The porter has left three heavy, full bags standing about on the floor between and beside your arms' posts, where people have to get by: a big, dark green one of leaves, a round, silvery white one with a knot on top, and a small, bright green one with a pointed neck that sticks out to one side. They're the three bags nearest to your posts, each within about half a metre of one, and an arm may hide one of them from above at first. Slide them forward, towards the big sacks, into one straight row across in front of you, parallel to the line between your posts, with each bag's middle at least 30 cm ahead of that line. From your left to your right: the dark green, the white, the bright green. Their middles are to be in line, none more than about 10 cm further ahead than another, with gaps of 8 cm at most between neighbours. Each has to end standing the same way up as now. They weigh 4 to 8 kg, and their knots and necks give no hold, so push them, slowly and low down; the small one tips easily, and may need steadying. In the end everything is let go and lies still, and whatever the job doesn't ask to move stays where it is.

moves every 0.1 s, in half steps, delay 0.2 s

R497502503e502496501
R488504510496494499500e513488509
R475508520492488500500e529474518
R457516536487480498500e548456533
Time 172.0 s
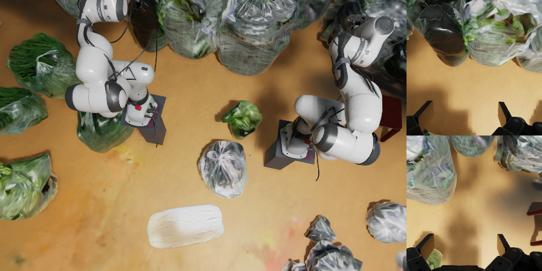C571 R670756451510588546598499480088e625707308 L412753506510588547598499480088e397710355

R436522551480470498500e567438555
R420526566475462495500e580420578
R403532578469454493500e589406606
R384540584464448490500e587398634
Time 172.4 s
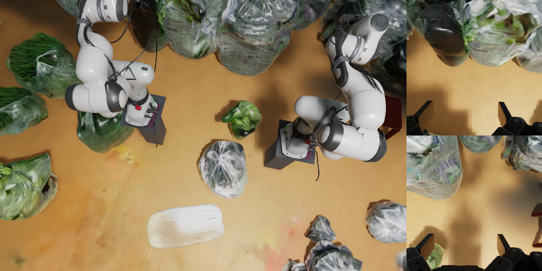C571 R662759455506591541600498491088e631703312 L412753506510588547598499480088e397710355

R364552588460442485500e579396662
R344566586457436482500e564400688
R325578579456432478500e541410709
R307592568454428474500e510424725
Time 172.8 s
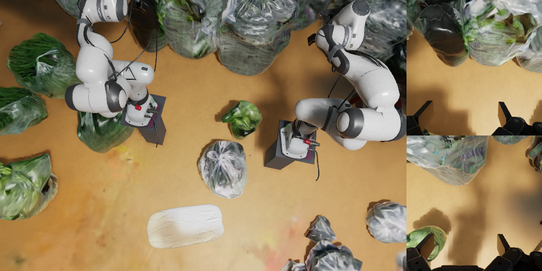C571 R642767465501596528598494518088e642691328 L412753506510588547598499480088e397710355

R291606554455424470500e475442733
R276618535456422465500e441462736
R268632513457420463500e403484729
R264646487460420460500e368506710
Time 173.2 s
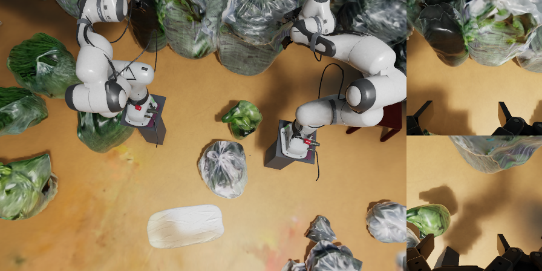C571 R611782471506599510584490554088e643683355 L412753506510588547598499480088e397710355

R266656461464418457500e337530686
R339614472475442468500e373532631
R345618453477442467500e361548607
R352624435479440465500e345564581
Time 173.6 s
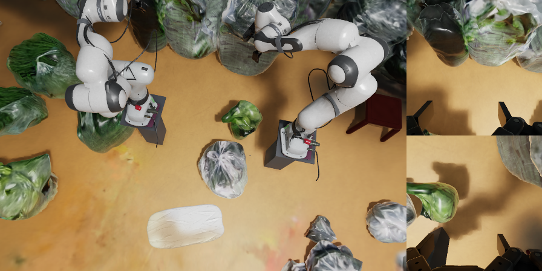C571 R576804463522597499554489583088e628683379 L412753506510588547598499480088e397710355

R342642402481430460500e321582557
R340662375482426455500e303600533
R357672362486426454500e300616509
R385670364488430455500e311626485
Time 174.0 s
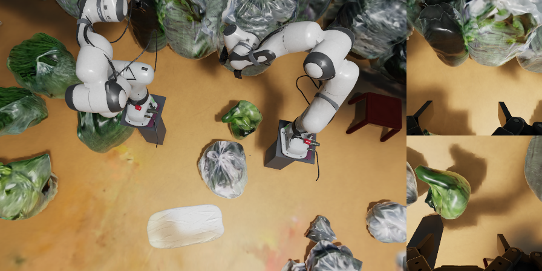C571 R553824447537593499524491597088e606692388 L412753506510588547598499480088e397710355

R411660373493434458500e332628464
R433644385495440462500e354626448
R452626400498446465500e379618441
R466606416499454469500e404606440
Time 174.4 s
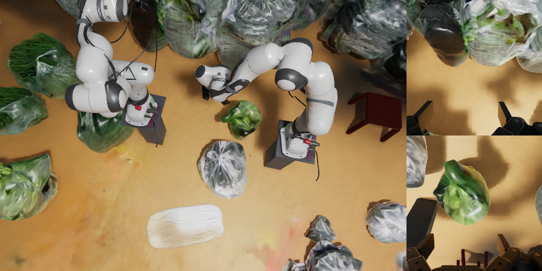C571 R538850421553584510489496599088e582707385 L412753506510588547598499480088e397710355

R476584436500462473500e426592443
R483562457502470479500e446574454
R484536482502478485500e465552469
R487514504503486491500e480532483
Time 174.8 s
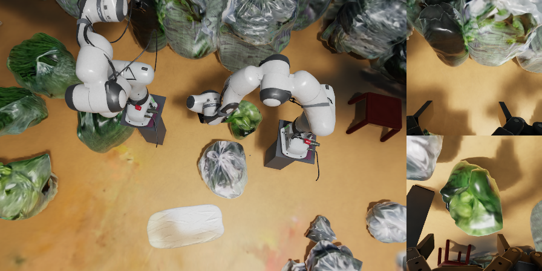C571 R536866406560577520468500595088e570719378 L412753506510588547598499480088e397710355

R488498516502492493500
R491490519503496495500
R493490519501496496500
R494490514
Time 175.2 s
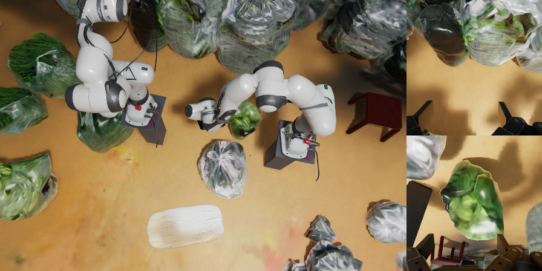C571 R535869404561575524464500593088e567723375 L412753506510588547598499480088e397710355

R495492512
R494494508
R495498506
hold
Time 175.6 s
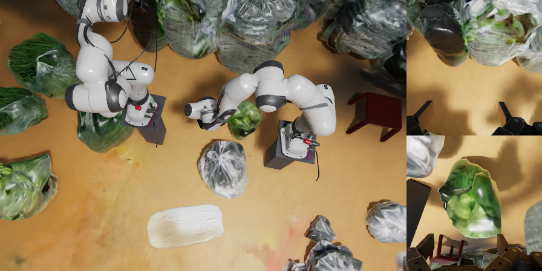C571 R534868406562575524463500593088e567724375 L412753506510588547598499480088e397710355

hold
hold
hold
hold
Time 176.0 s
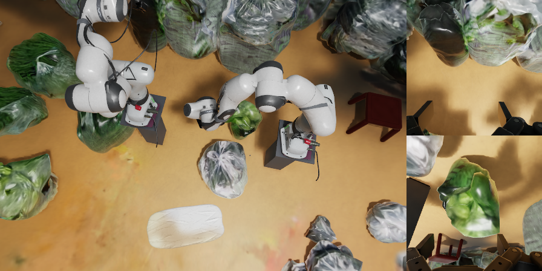C571 R534868406562574525463501593088e567724375 L412753506510588547598499480088e397710355

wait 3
R495528497501504502500
R489556493499506502500
R484578490499508504500
R483600486499510504500
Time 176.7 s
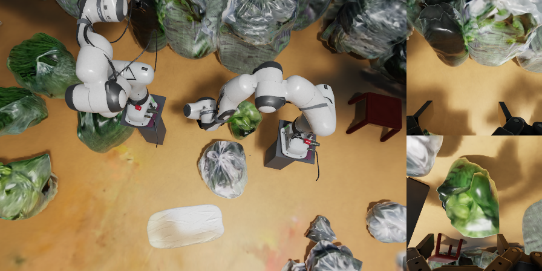C571 R534869406562574525462500593088e565726375 L412753506510588547598499480088e397710355

R481614485499512509500
R478614484499514509500
R481614485499516511500
R479614487497518511500
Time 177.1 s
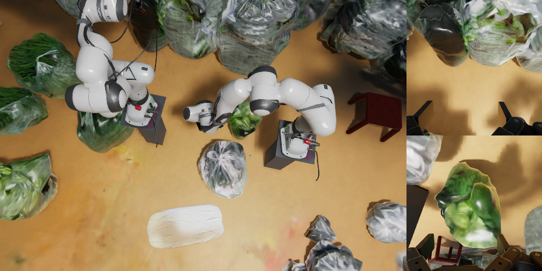C571 R533882405563574524463501593088e562735375 L412753506510588547598499480088e397710355

R480610489497518511500
R483612491497518511500
R485614492497518511500
R485610492497518511500
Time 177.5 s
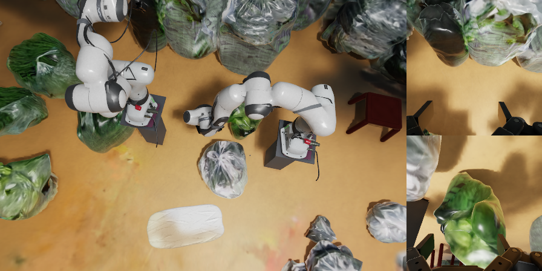C571 R532895405562575522466501594088e559747376 L412753506510588547598499480088e397710355

R489612493497516511500
R493614492497516511500
R496610493497514509500
R505612494497512509500
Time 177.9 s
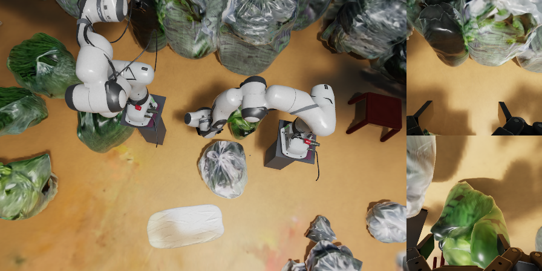C571 R533909405562576520469500595088e558759377 L412753506510588547598499480088e397710355

R510612499499512509500
R515606500499512509500
R521604502498510507500
R528602504500510506500
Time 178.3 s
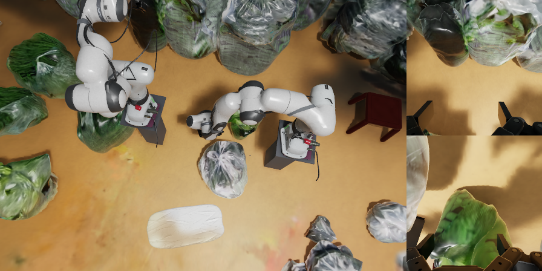C571 R536923406562576519469501595088e558770378 L412753506510588547598499480088e397710355

R531596505500508506500
R540592509500506506500
R545586509501504504500
R547578509501504504500
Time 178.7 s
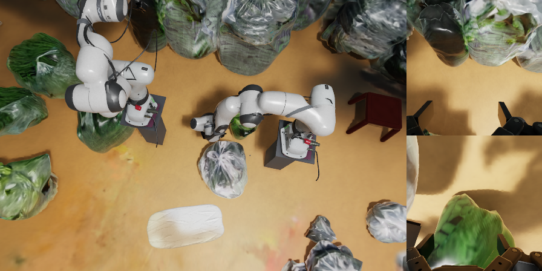C571 R543935407563575519469501595088e560780379 L412753506510588547598499480088e397710355

R531560507500504506500
R525550507500504506500
R521540506502504506500
R521534506501504504500
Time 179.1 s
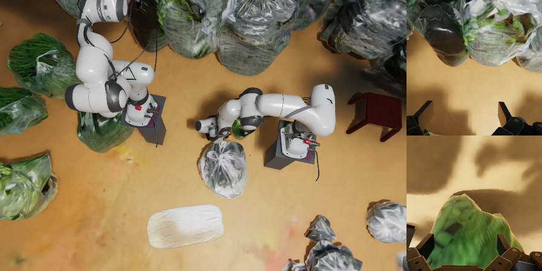C571 R551943409564574521468501595088e562787379 L412753506510588547598499480088e397710355

R518534505501506504500
R516532504502506506500
R515530502500506506500
R517528501499506504500
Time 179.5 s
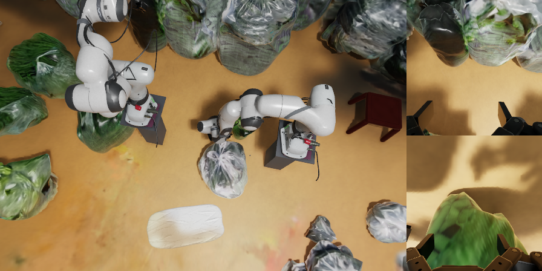C571 R554946410565573522467501594088e562789379 L412753506510588547598499480088e397710355

R521528500499506504500
R523528499501506504500
R525528499501506504500
R524526497501508502500e509512522
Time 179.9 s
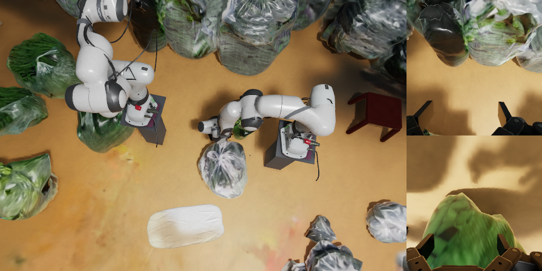C571 R555947411564573523466501594088e563791379 L412753506510588547598499480088e397710355

R522522495499508502500e509510522
R520520492499510504500
R518518490499512504500
R517516488499512504500
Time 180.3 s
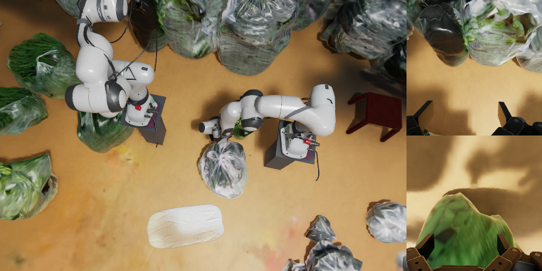C571 R556948412564573524464500593088e563791380 L412753506510588547598499480088e397710355

R517516486499512504500
R517516486499512502500
R517512486498508501500
R517510486498506501500
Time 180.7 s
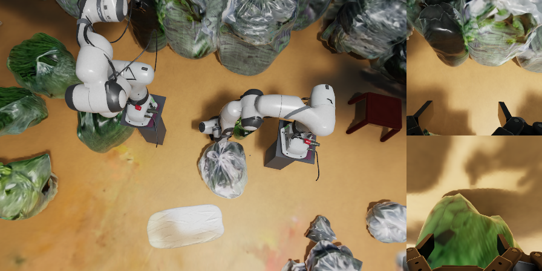C571 R556949412563574523466499594088e564792381 L412753506510588547598499480088e397710355

R517510488498506501500
R517510488498506501500
R548498506501508491500e502498512
R609470540506512477500e499486523
R639456558509514468500e499480530
R639456558509514468500e498480528
R638456554509514468500
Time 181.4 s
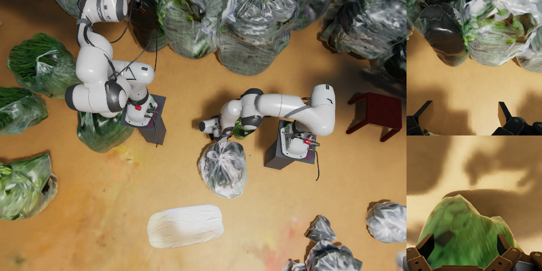C571 R556949412563574522467500595088e564792382 L412753506510588547598499480088e397710355

R637456550509512468500
R634456547509510468500
R633456545509510468500
R633456545509510468500
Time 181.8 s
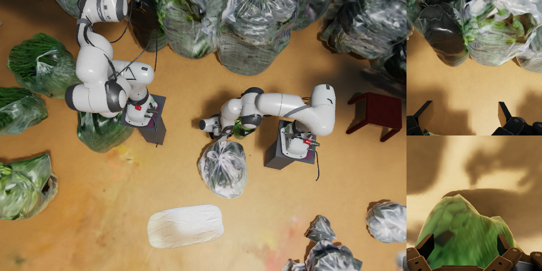C571 R556949414564574521469500595089e564791383 L412753506510588547598499480088e397710355

R633456545509510468500
R633456545509510468500
R633456545509510468500
R650456552509508468500e496476520
R679456566509508468500e496468526
R696456574507508469500e495464531
R696456572508508466500e495466531
R696454572508506466500e496470528
R693454570508506466500e496470526
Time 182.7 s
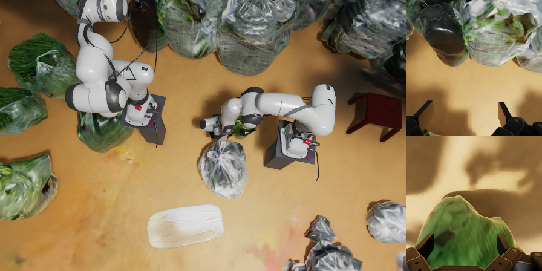C571 R557949414563575520469500595088e564791384 L412753506510588547598499480088e397710355

R693454568508506464500
R686454566510506464500
R683454565510504464500e498478520
R681454564510504464500
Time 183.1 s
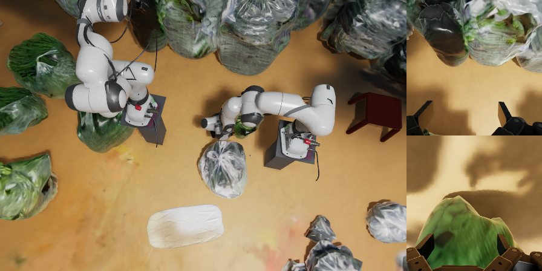C571 R558949415562576520470500595088e564790385 L412753506510588547598499480088e397710355

R676452563510504464500
R676452563510504464500e498480520
R676452563510504464500
R672452562510504464500
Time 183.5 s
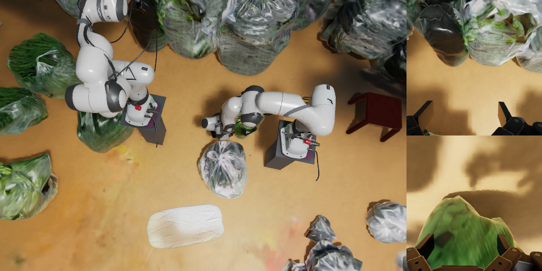C571 R560949415562576520470500595089e564790385 L412753506510588547598499480088e397710355

R665452560510504464500
R665452560510504464500e497480518
R662452559510504464500
R672452562508504464500e498478521
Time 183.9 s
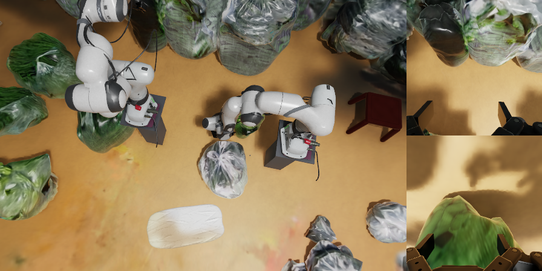C571 R561949415563575520470500595089e564790385 L412753506510588547598499480088e397710355

R688452568508504466500e497474524
R686452568508504466500e497474524
R693452570508504466500e497474526
R500500500500500500500
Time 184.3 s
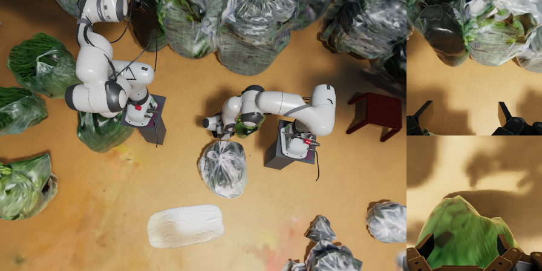C571 R562949416563575520470500595089e564789385 L412753506510588547598499480088e397710355

R500500500
R500500500
hold
R536484516503502491500e500492506
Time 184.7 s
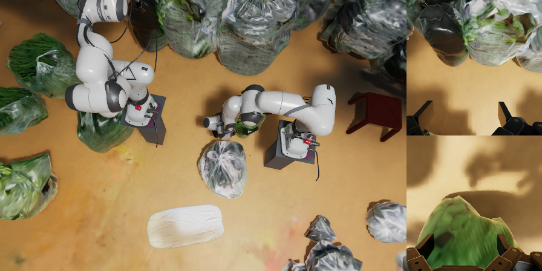C571 R562949416563576519470500596088e564789386 L412753506510588547598499480088e397710355

R601452544507506475500e494474514
R637434558509508468500e493464519
R637434556509508468500e493464519
R637434556509508468500
R637434556509508468500
R636434554508506466500
R634434555508506466500
R633434553508506466500
R633434553508506466500
R633434553508506466500
R633434553508506466500
R649434557508504466500e492462515
R678434562508502466500e491456519
R694434566508502466500e492454521
R692434567508502466500e492456521
R683434565508504466500
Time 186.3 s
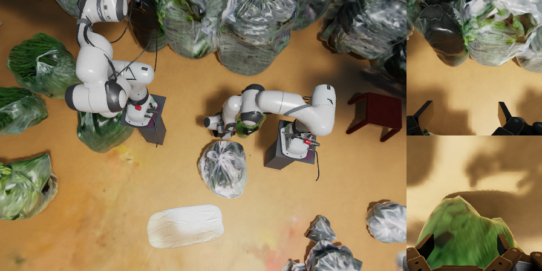C571 R564949416562576519470500595089e564788386 L412753506510588547598499480088e397710355

R683434565510504464500e493462519
R681432566510504464500
R679432564510504464500
R672434564510504464500e495466518
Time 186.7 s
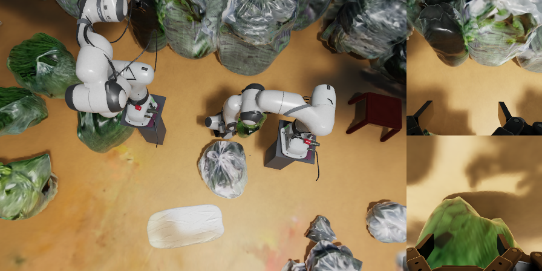C571 R565949417562576519470500595089e563788387 L412753506510588547598499480088e397710355

R672432562510506464500
R670432563510506464500
R661434561510506465500
R656434559510504465500
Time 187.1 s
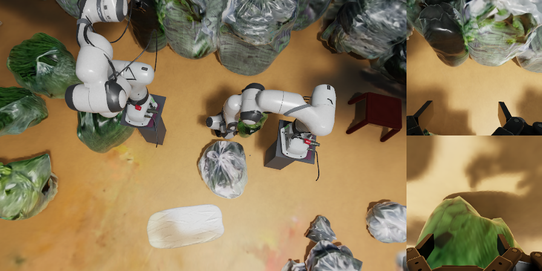C571 R567949417562576519470501595089e563787387 L412753506510588547598499480088e397710355

R649434557508504466500
R647436555508504466500
R644436554509504468500
R644436554509504468500
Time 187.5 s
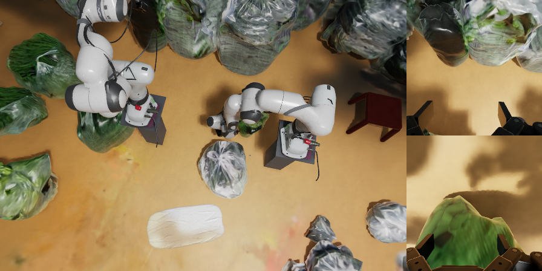C571 R569949418563576519470501595089e563787387 L412753506510588547598499480088e397710355

R659436560509504468500e494468514
R682436568509500468500e495466516
R682436568509500468500e495466516
R691436571510500465500e495468516
R694434572510502465500e495468516
R691432571510502465500
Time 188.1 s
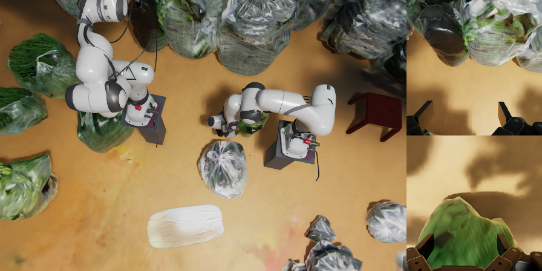C571 R569949418562576520469501595088e563786388 L412753506510588547598499480088e397710355

R687432570510502464500
R685432571512502463500e496472516
R682432569512502463500
R676432569512504463500e496472516
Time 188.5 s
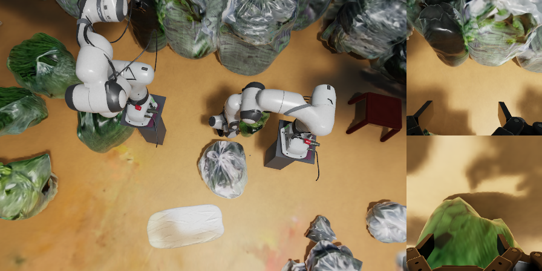C571 R571950418561577520468501595089e563786388 L412753506510588547598499480088e397710355

R676430569512504463500
R672432569512504463500
R672430571512504463500e496472514
R670430569512504463500
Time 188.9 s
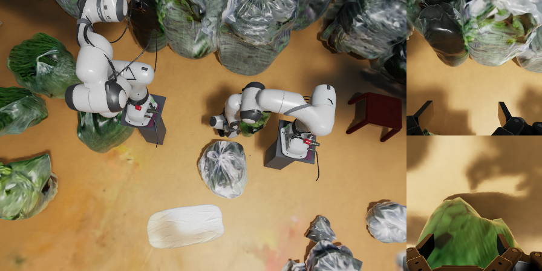C571 R572950418561577520468501595088e563786388 L412753506510588547598499480088e397710355

R667430566512504465500
R658432564510504465500
R651432562511504467500
R648434559511504467500
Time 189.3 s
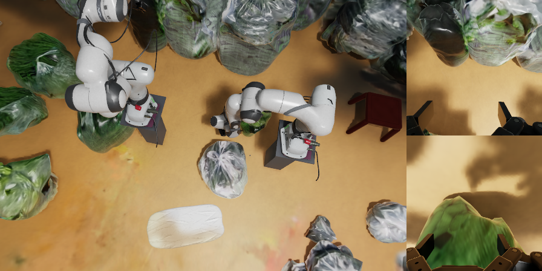C571 R575949419562576520468501595089e563786388 L412753506510588547598499480088e397710355

R646434560511504467500
R646434560511504467500
R658434564511502467500e495472512
R683434571511498467500e495472512
R683434571511498467500e495472512
R679432573511500467500e495474512
R682432576511502467500e495474512
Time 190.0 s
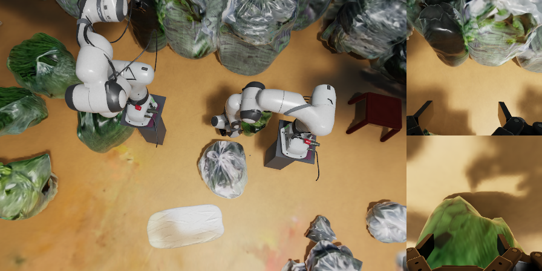C571 R576950419562576521466501594089e563786388 L412753506510588547598499480088e397710355

R673432572511502467500e497476511
R670432571513502467500e497476511
R668430570511502467500
R666430570513502467500
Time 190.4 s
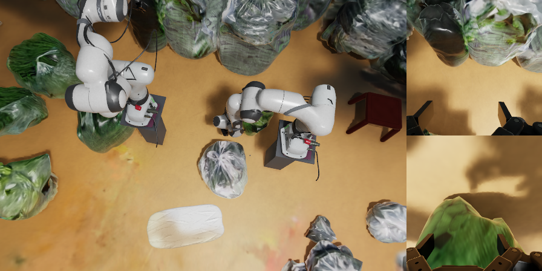C571 R579950420561576521466501594089e563785388 L412753506510588547598499480088e397710355

R659430568513504467500
R653432568513504467500
R648432565511504469500
R646432566511504469500
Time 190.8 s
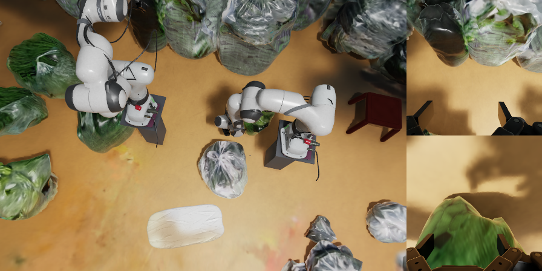C571 R581950421562576522465501594089e563785388 L412753506510588547598499480088e397710355

R645432564511504469500
R659432568511502469500e497478511
R684432575511498469500e497480509
R684432575511500469500e497480509
R680432576513500467500e497482509
R500500500500500500500
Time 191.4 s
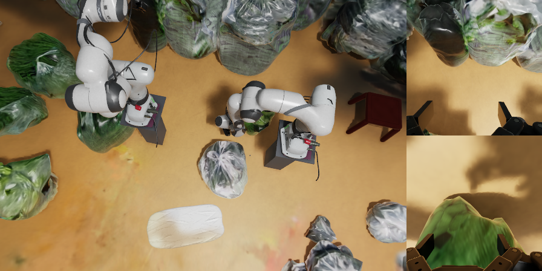C571 R582950421561576522464502593088e563785388 L412753506510588547598499480088e397710355

R500500500
R498500501
hold
R500502500501496502500e498500494
R502506493500486508500e493498477
R507510481497472518500e488496454
R513508467495462525500e482492428
R518494457492458528500e478486408
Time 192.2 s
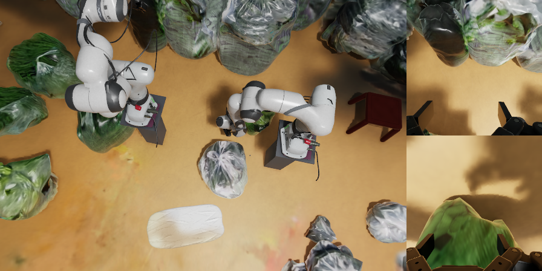C571 R582951420557578523460502591088e563785386 L412753506510588547598499480088e397710355

R519478454491462524500e479482404
R517470461493472517500e481480418
R516470470495484510500e487480445
R516472476497494503500
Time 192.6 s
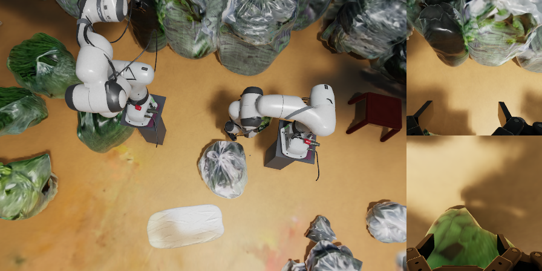C571 R584953415541586529442500581088e561786379 L412753506510588547598499480088e397710355

R506474492
R497476503
R495476506
R495476506
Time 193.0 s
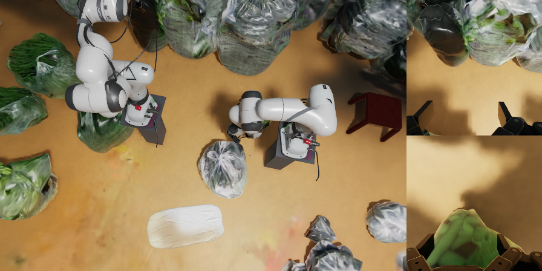C571 R586953411540587529439502579088e561785375 L412753506510588547598499480088e397710355

R495476506
R497480505
R500486506
R502492506
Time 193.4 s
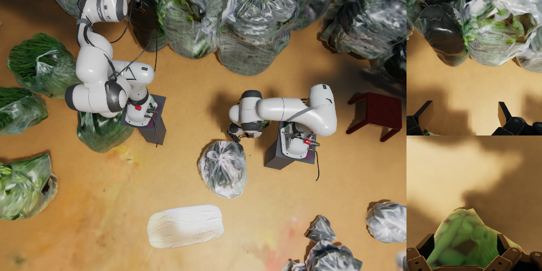C571 R585951411539588528440501580088e560784375 L412753506510588547598499480088e397710355

R506496505
R506500505
R506502505
R539484538508504491500e499498504
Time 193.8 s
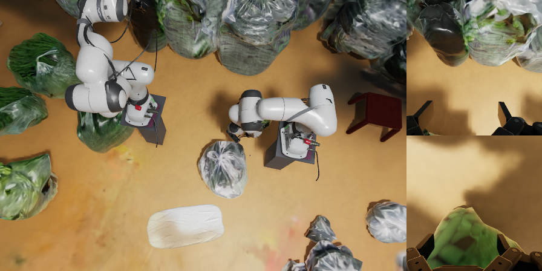C571 R585950411539588528439501580088e560783374 L412753506510588547598499480088e397710355

R602450594518508478500e499488517
R636430623524512470500e499484525
R636430622525512471500e499484525
R637434611522512470500
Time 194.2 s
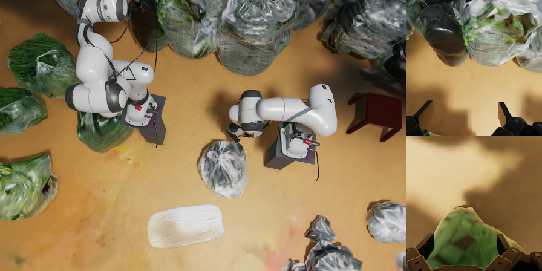C571 R585949412538588529439500579088e560782374 L412753506510588547598499480088e397710355

R637442585518512471500
R636452563514512471500
R632458556514510471500
R630462556512510471500
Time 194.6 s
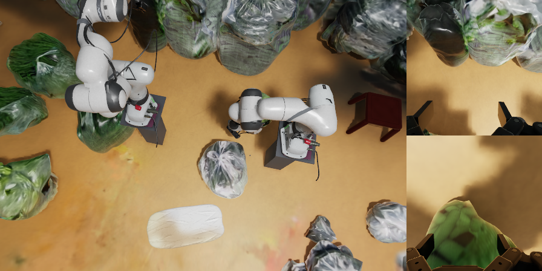C571 R585946420539586532440497580088e559781375 L412753506510588547598499480088e397710355

R630462554512510471500
R630462554512510471500
R630462554512510471500
R624468550513506473500e502506508
R613484534509492481500e504526474
R600504513504474486500e512552429
R589520496498460494500e521576391
R576526489497454497500e533590375
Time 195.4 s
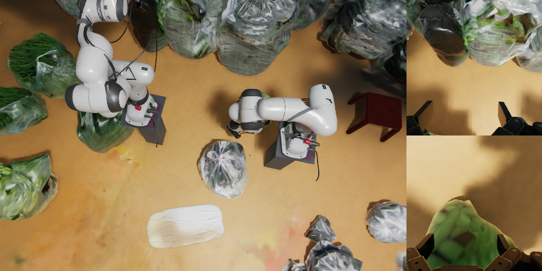C571 R586946418537587533437498577088e560783371 L412753506510588547598499480088e397710355

R570520502499462496500e534580393
R562510519503478495500e526556434
R554510525504488493500
R549510529502496493500
